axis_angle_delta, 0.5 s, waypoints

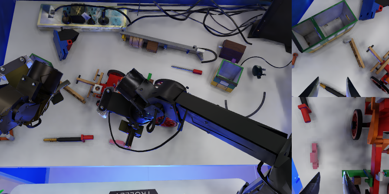R 236 6 107, 12 33 -94, 95 -31 1, 33. L 279 228 172, 47 18 -86, 48 -87 8, 38. Camera -4 10 856, 38 -7 -92, -4 -100 6

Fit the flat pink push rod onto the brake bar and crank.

right position: -3.0 0.9 -1.7; rotation: -0.92 0.35 0.19 6.9; gripper: 3.4
left position: -0.1 -0.1 -0.2; rotation: 0.13 0.79 -0.60 0.8; gripper: 3.8
